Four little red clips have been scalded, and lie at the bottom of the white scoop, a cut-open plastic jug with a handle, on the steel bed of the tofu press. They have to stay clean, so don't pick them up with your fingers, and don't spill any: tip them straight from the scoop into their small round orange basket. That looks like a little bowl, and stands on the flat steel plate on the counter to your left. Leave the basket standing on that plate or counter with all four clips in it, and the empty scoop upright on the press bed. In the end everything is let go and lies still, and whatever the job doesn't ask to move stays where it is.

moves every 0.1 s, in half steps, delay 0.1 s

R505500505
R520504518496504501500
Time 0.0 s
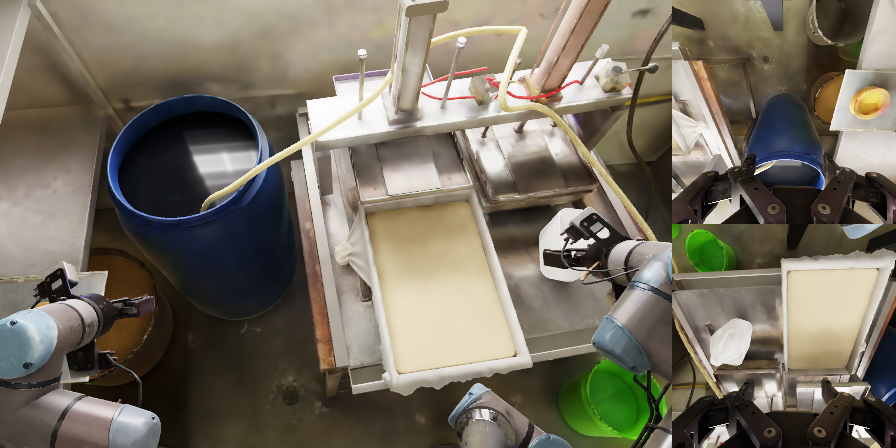C564 R615710334494587549401500488088 L396713308495589545400500490087

R541508540489506503500
R567516567480510505500
R592528597474514505500
R614548625467518506500
R629570648462520504500
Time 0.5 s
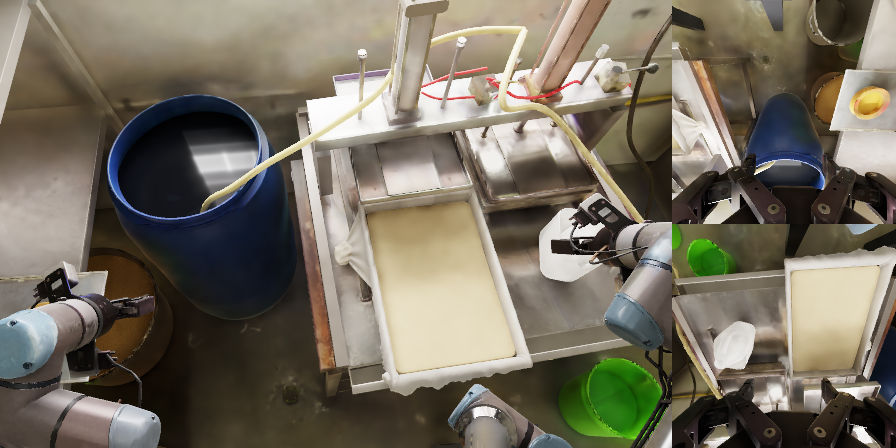C564 R622712341494590543400497492088 L396713308495589545400500490087

R638596667458522503500
R639624679456524501500
R606604640467518500500
R599620642468518498500
R592634638468516496500
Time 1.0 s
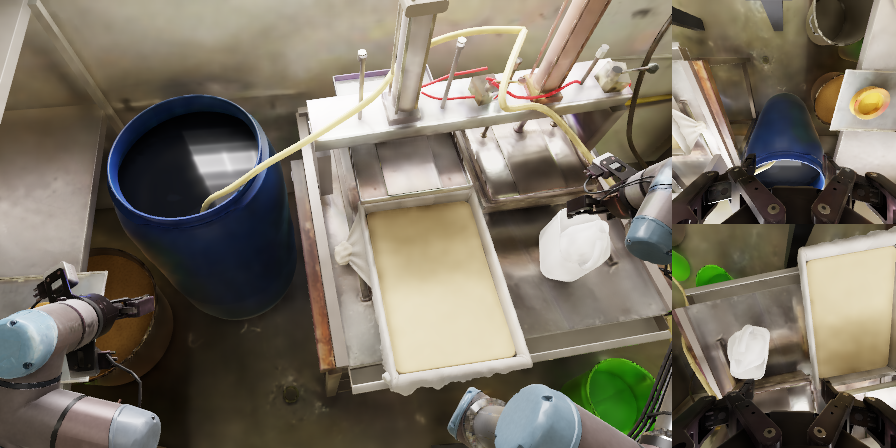C564 R641726364496597524400495504088 L396713308495589545400500490087

R587648639466516495500
R579654632468514496500
R565642614472512495500
R546612585479510494500
R529576555486506496500
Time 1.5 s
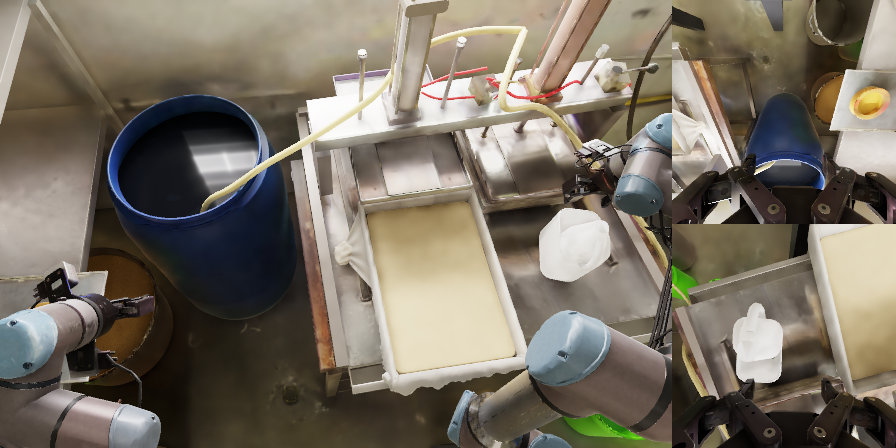C564 R654747383499600508401498512088 L396713308495589545400500490087

R516544533492504498500
R509522519
R504510509
R503504505
hold
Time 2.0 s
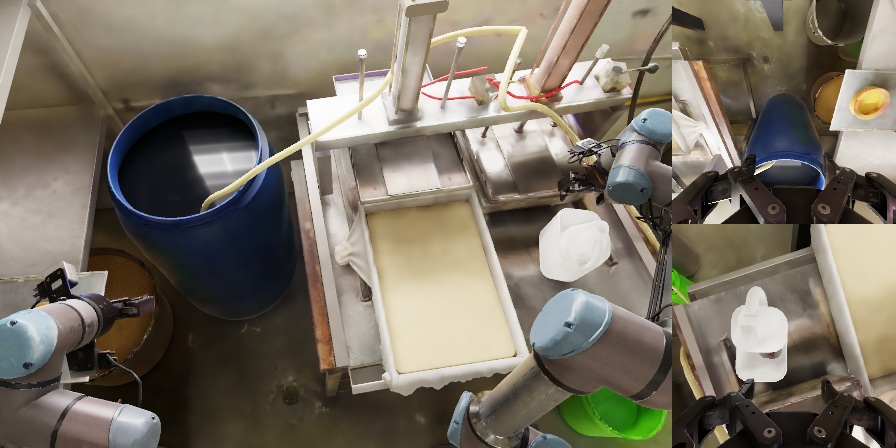C564 R657754389500600503401500515088 L396713308495589545400500490087

hold
hold
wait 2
R500512500500500500460
R500522500500500500460
R500534500500500500460
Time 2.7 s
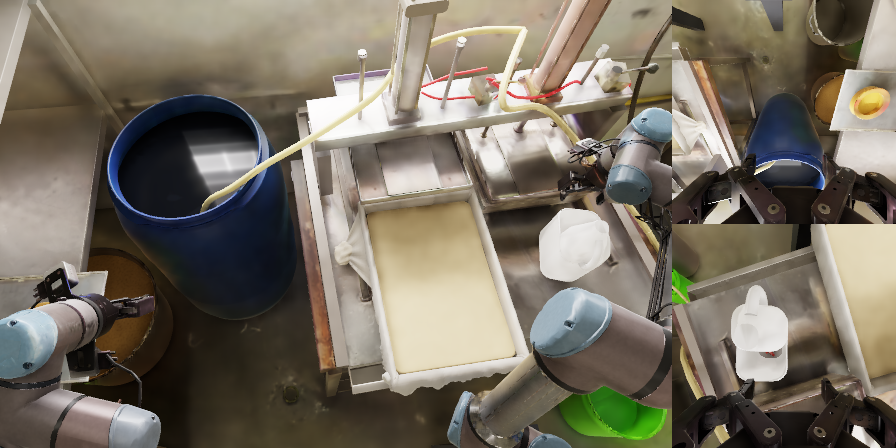C564 R657754389500600503401500515088 L396713308495589545400500490087

R499544498
R499548498500502500462
R499550498500502500476
R499550496500502500490
R501550496500502500491
